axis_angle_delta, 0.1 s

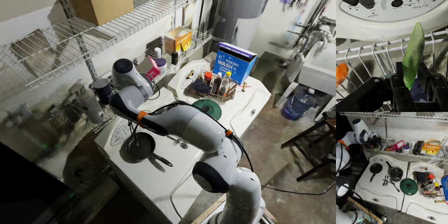R 746 135 368, 42 0 -91, -1 100 0, 21. Camera 92 306 1056, 51 -36 -78, -58 -81 0

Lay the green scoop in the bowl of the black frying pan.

position: 0.2 0.0 -0.1; rotation: -0.03 -0.98 -0.20 0.1; gripper: 0.0
